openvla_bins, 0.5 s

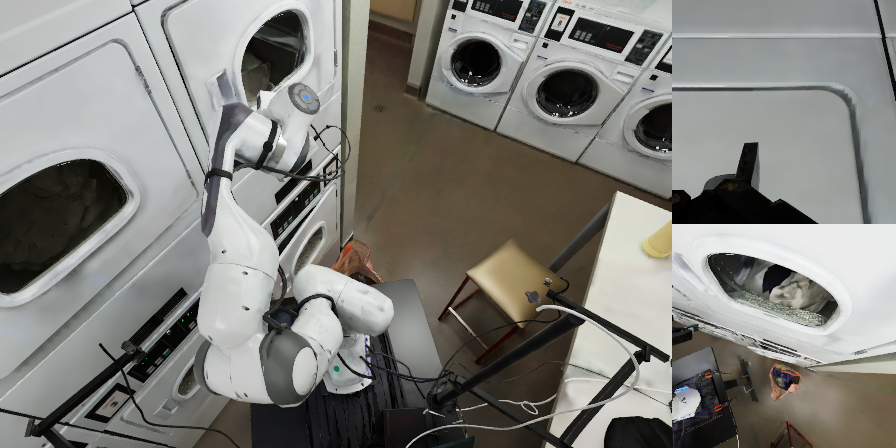R -232 -180 983, -50 16 85, -57 68 -46, 88. Camera 2283, 0 -57 -82

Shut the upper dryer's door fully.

done
